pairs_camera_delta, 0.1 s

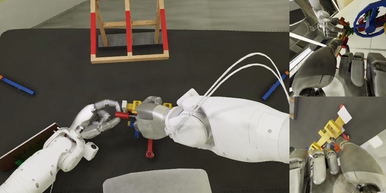R 20 58 828, -1 -18 98, 99 10 3, 11, tips -44 -82 193, -43 -99 194, -28 -73 100, -8 -77 94, 10 -85 84. L -76 54 855, 96 -6 -27, 9 -85 52, 14, tips -45 82 191, -45 103 189, -28 77 99, -7 79 94, 11 85 83. Camera 1015, 0 -32 -95

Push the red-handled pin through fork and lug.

R: position x=+0 y=+0 z=+0 rotation rx=+0.1 ry=+0.1 rz=+0.1 grip=-11 thumb thumb_x=+0 thumb_y=+0 thumb_z=+0 middle middle_x=+0 middle_y=+0 middle_z=+0 | L: position x=+0 y=+0 z=+0 rotation rx=+0.0 ry=+0.0 rz=+0.0 grip=-14 thumb thumb_x=+0 thumb_y=-1 thumb_z=+0 index index_x=+0 index_y=+0 index_z=+0 middle middle_x=+0 middle_y=+0 middle_z=+0 ring ring_x=+0 ring_y=+0 ring_z=+0
